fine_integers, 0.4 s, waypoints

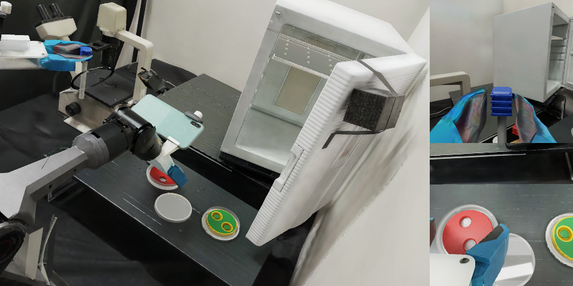R 347 -297 209, 68 -8 -73, -11 -99 0, 90. L 382 2 390, 79 -60 11, -60 -80 0, 24. Camera -268 -525 775, 81 18 -56, 39 -87 29
34685,-29655,20910,28813,-1601,11293,8965,38249,199,38968,17388,-5838,19364,2388

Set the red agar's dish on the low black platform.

34886,-23131,21096,29558,1680,11731,8530,38225,195,38990,17381,-5836,19368,1892
